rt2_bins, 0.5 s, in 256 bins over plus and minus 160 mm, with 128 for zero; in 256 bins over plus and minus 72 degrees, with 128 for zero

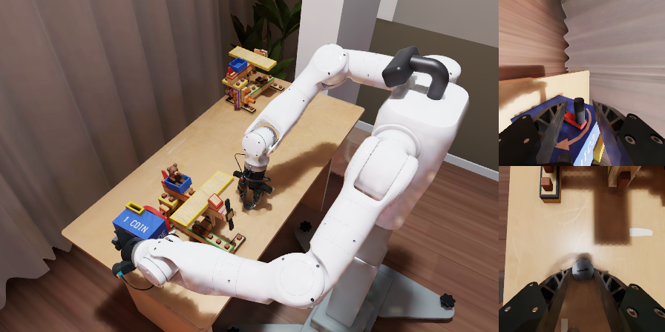R 388 132 15, 0 26 -96, 100 0 0, 36. L 540 541 140, 83 -4 -56, 56 -2 83, 40. Camera -79 816 1036, 39 -58 -71, -83 -56 0

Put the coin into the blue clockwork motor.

0 146 110 171 138 131 115 255 100 120 161 136 125 122 85
